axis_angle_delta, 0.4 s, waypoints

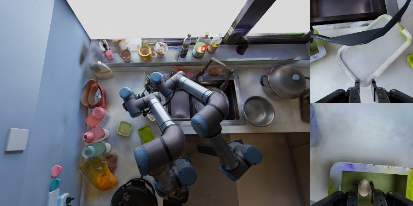R 696 225 33, 12 2 -99, 98 17 13, 23. L 554 381 110, -8 -19 -98, -93 37 1, 24. Camera 238 345 1339, 24 -7 -97, -28 -96 0

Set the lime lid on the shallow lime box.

right position: -0.1 -0.1 -0.1; rotation: 0.77 0.38 -0.50 0.4; gripper: 3.5
left position: 0.0 0.0 0.0; rotation: -0.08 -0.64 -0.77 0.2; gripper: 2.4
